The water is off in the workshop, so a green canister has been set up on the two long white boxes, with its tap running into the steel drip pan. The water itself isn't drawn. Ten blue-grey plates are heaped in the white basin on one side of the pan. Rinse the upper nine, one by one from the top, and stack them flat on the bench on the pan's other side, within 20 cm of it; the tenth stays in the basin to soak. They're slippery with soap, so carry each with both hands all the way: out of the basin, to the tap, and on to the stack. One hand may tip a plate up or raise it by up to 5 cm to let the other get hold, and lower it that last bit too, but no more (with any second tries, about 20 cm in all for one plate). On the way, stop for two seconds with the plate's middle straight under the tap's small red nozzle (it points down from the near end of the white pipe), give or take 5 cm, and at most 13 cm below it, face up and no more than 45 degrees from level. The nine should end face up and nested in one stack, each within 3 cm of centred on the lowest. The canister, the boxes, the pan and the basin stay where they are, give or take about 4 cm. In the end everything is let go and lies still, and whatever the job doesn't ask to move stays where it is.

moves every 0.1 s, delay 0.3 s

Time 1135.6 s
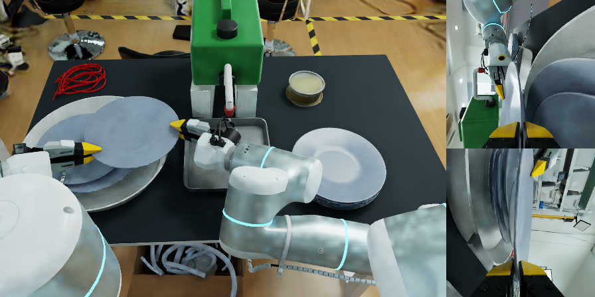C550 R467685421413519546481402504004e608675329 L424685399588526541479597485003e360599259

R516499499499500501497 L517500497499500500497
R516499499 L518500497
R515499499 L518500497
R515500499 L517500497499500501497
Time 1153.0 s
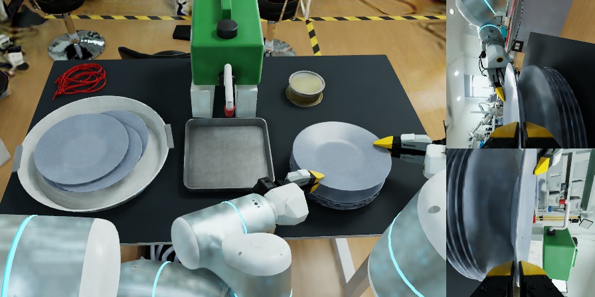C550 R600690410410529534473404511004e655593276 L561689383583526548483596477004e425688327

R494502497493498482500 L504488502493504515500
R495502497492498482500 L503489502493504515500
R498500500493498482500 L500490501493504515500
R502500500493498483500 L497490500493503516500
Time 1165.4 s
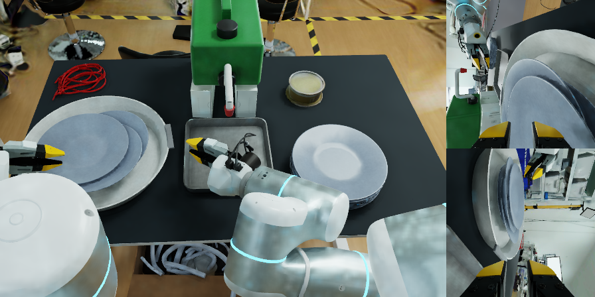C550 R478682401420525554479403515025e610679317 L400686394582545536459589481024e361585257

R485498500500494498500 L491500501497500505500
R485499499500495498500 L490500501497500505500
R485499499499495498500 L490501501497500506500
R485499499499495498500 L489501501498500506500
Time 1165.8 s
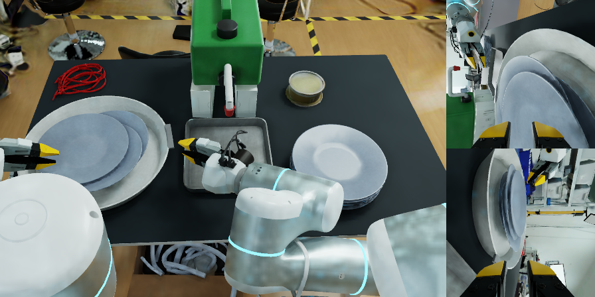C550 R473683400417528548476404515025e610676325 L397686395579551534453586479024e361581259

R486498501500496498500 L490501500498500505500
R486499500500497499500 L490502500497499505500
R485500500499497499500 L489502500497499506500
R485501500499497499500 L490501500497500506500
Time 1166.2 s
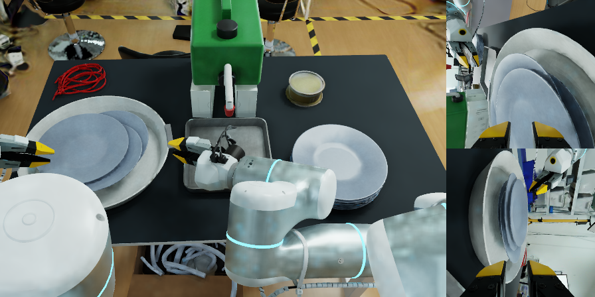C550 R467683400415531542473405514025e609671335 L393686395575558533447582477024e362577261

R485499501500497499500 L491501500497500506500
R486500500500497499500 L490501501497500506500
R486500500500497499500 L490501500497500505500
R485500500 L490502500497500505500
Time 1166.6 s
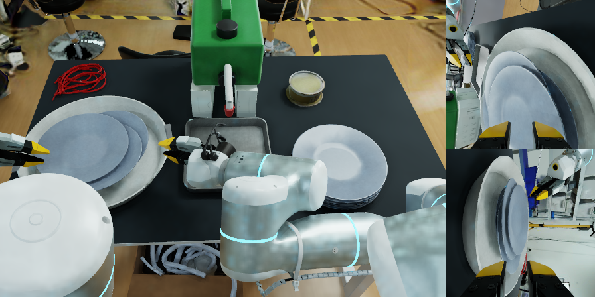C550 R461683399413532537471405514025e606669342 L389686395570564531441577474024e362573263

R485499500 L489502501497500506500
R485500500 L490502501497500506500
R487501500 L491501501498500505500
R488502500499500499500 L491502500498500505500
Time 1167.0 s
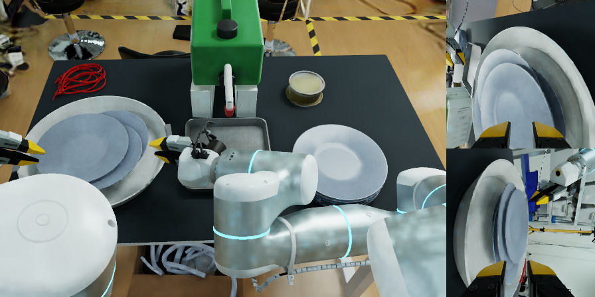C550 R456682399412533534469406513025e602668347 L386687396565570528436571471024e363568266

R490502501e488500509 L491502499497499504500
R490500501 L492501500498499504500
R491500501 L493501500498500504500
R492501500 L494501499498500503500
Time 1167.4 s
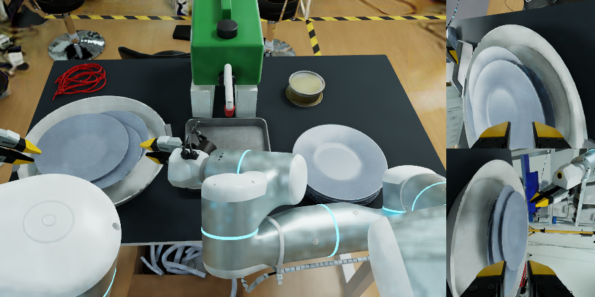C550 R450683398412534534469406513025e596669349 L383687396561575526431566470024e364565269

R496501501 L496501499e501498501
R496502501 L495501499499499502500
R495502501 L495500500499499502500
R494500501 L495500500499499502500
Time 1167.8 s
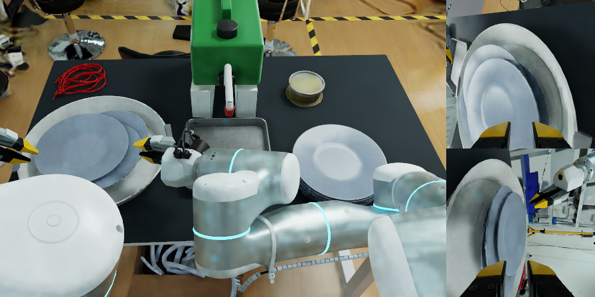C550 R447682398412534534469406513025e592670351 L381688396557578524428562468024e364562271

R496500501 L495500500499500503500
R496501501 L495500500
R496502501 L495500500
R496501501 L495500500499499502500
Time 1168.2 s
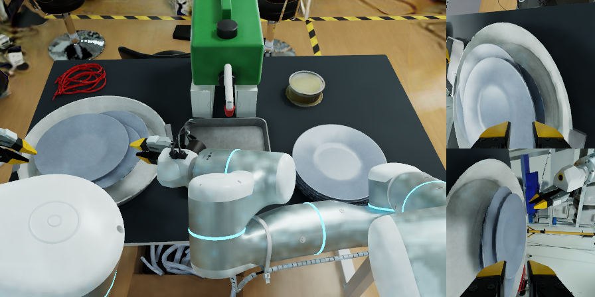C550 R445682398412534534469406513025e590671352 L380688397555580524427560468024e364562272

R497501501 L495500500
R497501501 L496500499499500502500
R497501501 L497501499
R496501501 L496500499499499502500
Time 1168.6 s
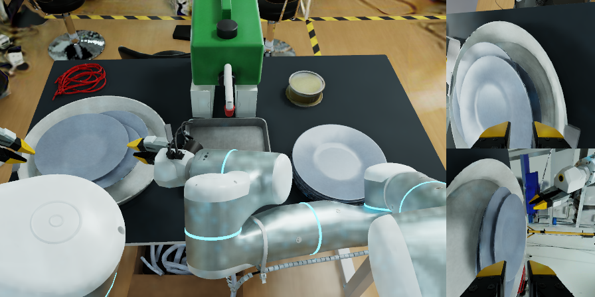C550 R443682398412534534469406513025e588671352 L378688397553581523426558467024e364561272

R496500501 L495500499
R496501501 L496500499498499502500
R497501501 L497501499
R497501501 L497500500499500502500
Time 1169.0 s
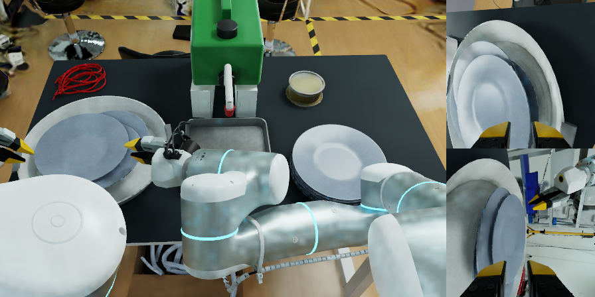C550 R442682397412534534469406513025e586672352 L377689397552582523425557467024e365560273

L497500500
L497500499
L498500499
L498500499
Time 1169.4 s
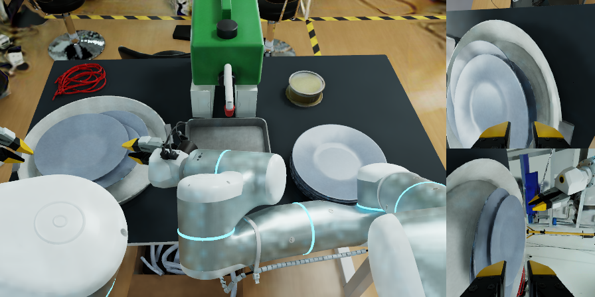C550 R440682397412534534469406513025e584672352 L377689397550584521424555466024e365559275

L498500499
hold
hold
hold
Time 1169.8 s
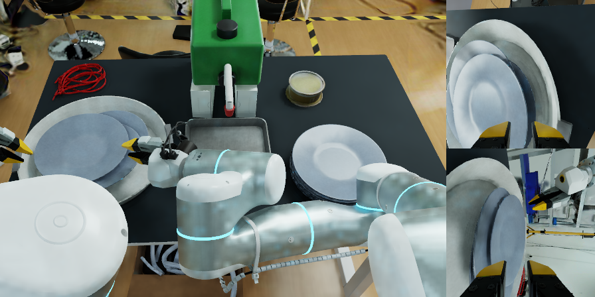C550 R440682397412534534469406513025e584672353 L376689397550584521423554466024e365558275

hold
L502505501500500500506
L504510502500500499506
L506513503
L507513503
L506511503
L505507501
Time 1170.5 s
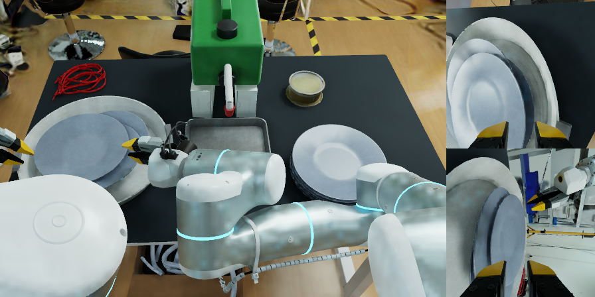C550 R440683398412534534469406513025e584672353 L377691397550584522424554465029e365560275

L505506501
L505506502
L507508502
L507507502
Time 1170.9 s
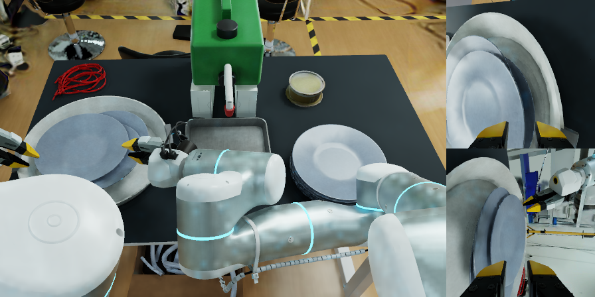C550 R440683398412534534469406513025e584672353 L378694398550584521424555465029e363562277

L506506502
L506506502
L506506502
L505504501
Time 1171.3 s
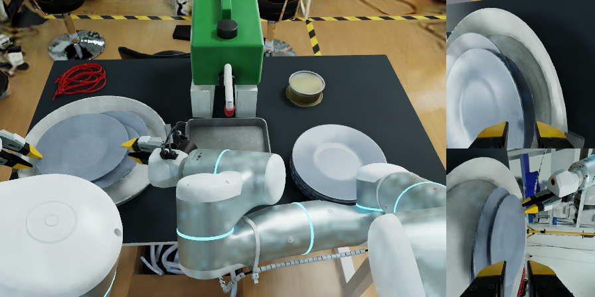C550 R440682398412534534469406513025e584672353 L379696399550584521424555465029e363563278

L505503501
L505503501
L506504501
L506504501
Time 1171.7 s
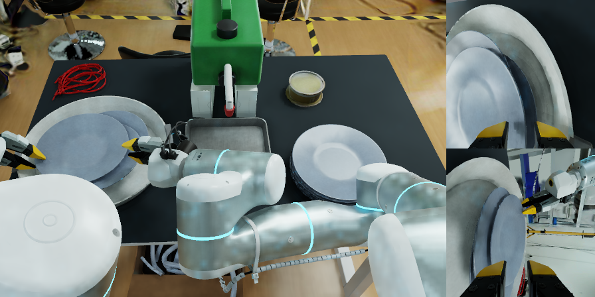C550 R440683398412534534469406513025e584672353 L380698399550584521424555465029e362565279

L506504501
L507504501
L507504501
L507504501
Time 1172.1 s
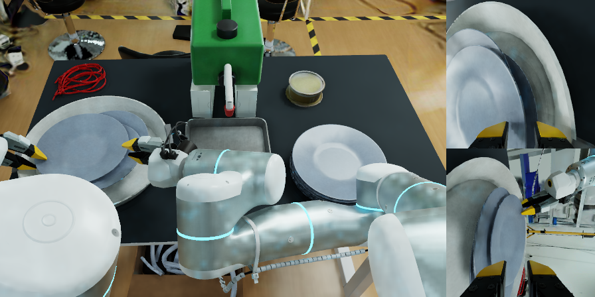C550 R440683398412534534469406513025e584672353 L381699399550584522424554465029e362565279

L507504502
L506504501
L506504500
L505503499
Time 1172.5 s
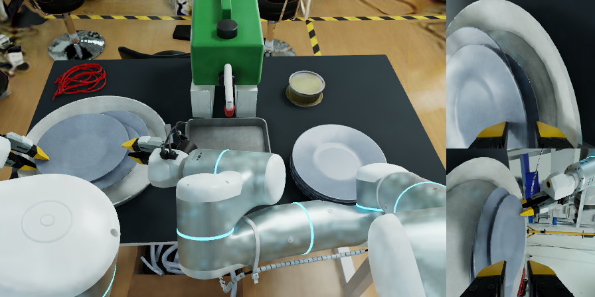C550 R440683398412534534469406513025e584672353 L382700400550584522424554465029e361566280

L504502499
L504502499
L504502499
L504502499
L504502499
L504502499
L503502499
L503501499
L502501499
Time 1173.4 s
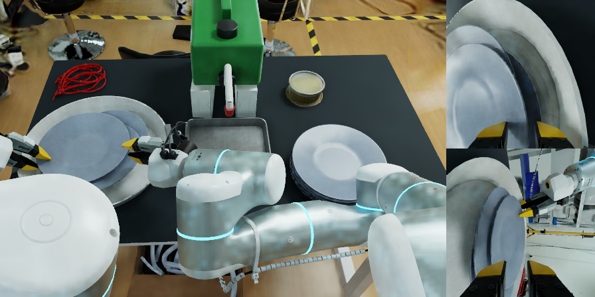C550 R440683398412534534469406513025e584672353 L383700401550584522424555465030e361566281

hold
hold
hold
R500500500500499500505 L500500500500500499470
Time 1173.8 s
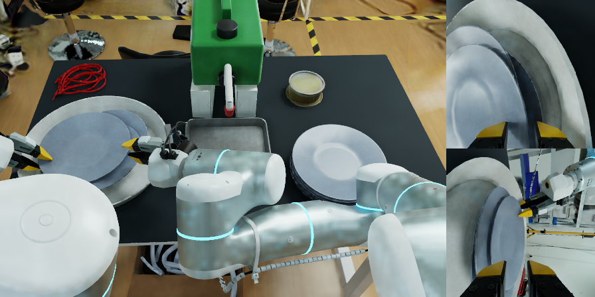C550 R440683398412534534469406513025e584672353 L383701400550584521424555465030e361567281

R500500500500499500505 L500500500500500499470
L499494500502500496477
R499498500 L499489501503500493477
R499499500 L496487501504499493478
L493487502504499494481
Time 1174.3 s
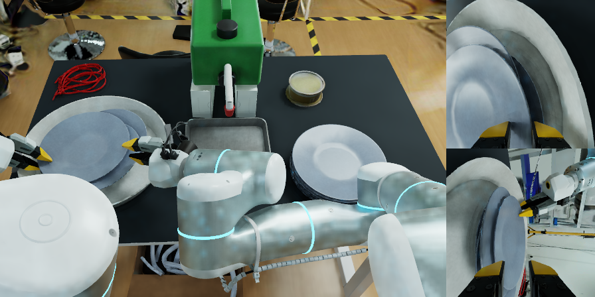C550 R440683398412535534468406514029e584672353 L384701400552583521425556466023e361567280

L494488503503499495482
R499500501 L493488504504498493484
R499501501 L494488504506499491485
R499501501 L493489503506498490486
